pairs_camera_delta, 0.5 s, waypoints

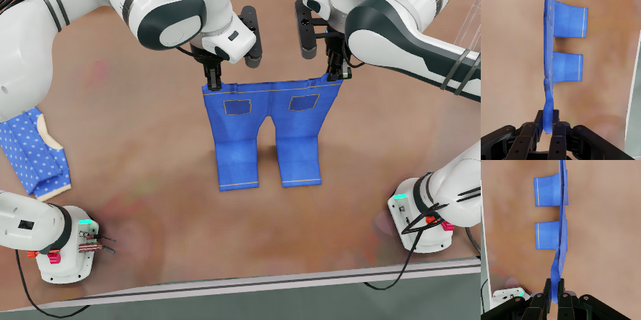R 206 -193 880, 3 38 92, -9 -92 39, 12. L -58 -172 876, 1 38 93, 11 92 -38, 12. Camera 1202, -1 -27 -96

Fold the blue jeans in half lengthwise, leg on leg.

R: position x=-6 y=-58 z=+97 rotation rx=-1.4 ry=-0.5 rz=-0.1 grip=-11 | L: position x=+5 y=-54 z=+97 rotation rx=-1.4 ry=+0.7 rz=+0.2 grip=-12
